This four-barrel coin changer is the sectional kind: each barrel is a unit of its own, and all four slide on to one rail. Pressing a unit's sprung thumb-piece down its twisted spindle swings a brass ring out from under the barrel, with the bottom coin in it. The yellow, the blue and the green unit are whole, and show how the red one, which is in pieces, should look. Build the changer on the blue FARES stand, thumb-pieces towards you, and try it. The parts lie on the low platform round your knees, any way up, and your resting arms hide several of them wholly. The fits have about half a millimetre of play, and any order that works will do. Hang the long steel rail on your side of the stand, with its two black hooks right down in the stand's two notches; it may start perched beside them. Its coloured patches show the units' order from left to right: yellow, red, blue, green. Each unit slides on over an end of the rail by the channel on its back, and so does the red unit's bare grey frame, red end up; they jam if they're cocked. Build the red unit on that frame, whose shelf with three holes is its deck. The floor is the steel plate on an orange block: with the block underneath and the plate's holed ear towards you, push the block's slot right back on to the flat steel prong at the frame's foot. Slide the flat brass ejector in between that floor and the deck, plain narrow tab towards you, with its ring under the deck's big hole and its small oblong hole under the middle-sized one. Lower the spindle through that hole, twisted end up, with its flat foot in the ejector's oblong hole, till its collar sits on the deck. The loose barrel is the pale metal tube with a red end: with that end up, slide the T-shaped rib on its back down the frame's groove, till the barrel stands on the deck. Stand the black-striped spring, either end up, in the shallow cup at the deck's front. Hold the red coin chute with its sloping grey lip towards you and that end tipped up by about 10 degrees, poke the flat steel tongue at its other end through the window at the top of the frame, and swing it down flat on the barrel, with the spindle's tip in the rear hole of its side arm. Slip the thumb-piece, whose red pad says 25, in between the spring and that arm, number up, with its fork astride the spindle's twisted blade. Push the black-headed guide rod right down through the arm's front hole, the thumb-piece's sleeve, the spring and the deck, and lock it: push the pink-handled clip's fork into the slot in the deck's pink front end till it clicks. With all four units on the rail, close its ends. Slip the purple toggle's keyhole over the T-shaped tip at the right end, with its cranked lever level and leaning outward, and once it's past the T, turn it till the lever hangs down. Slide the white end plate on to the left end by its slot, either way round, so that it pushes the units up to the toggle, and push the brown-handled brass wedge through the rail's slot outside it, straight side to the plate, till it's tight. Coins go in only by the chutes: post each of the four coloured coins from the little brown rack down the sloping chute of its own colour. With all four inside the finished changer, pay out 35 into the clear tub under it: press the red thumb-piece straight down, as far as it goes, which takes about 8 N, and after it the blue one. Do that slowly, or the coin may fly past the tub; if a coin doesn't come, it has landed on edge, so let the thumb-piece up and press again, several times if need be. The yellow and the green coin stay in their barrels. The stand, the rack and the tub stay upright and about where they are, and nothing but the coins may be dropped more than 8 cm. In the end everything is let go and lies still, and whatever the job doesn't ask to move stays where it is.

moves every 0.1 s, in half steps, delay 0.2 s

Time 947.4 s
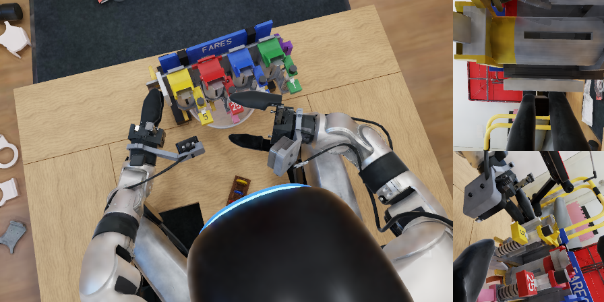C577 R502641298402508518502414551085e572629256 L467653315516497599498600504012e459627234

hold
L498500499501510503490
L500500500503522503490
L497500503502518505490
